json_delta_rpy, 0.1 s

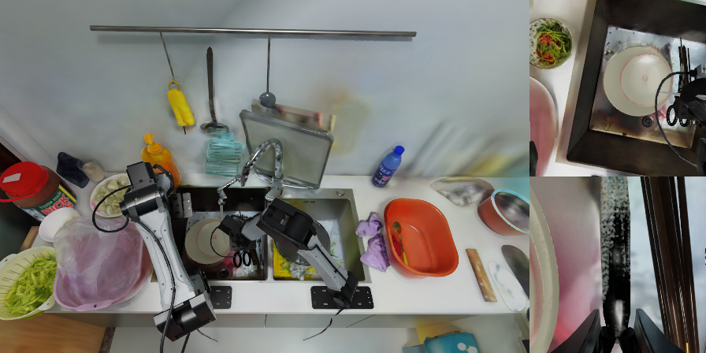R 233 118 64, 20 14 -97, 13 -98 -12, 23. L 190 305 449, 39 8 -92, 21 -98 0, 98. Camera -185 41 1178, 56 -2 -83, 0 -100 2

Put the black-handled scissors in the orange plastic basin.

{"right": {"position": {"x": -0.4, "y": -0.7, "z": -0.8}, "grip": 0.00}}
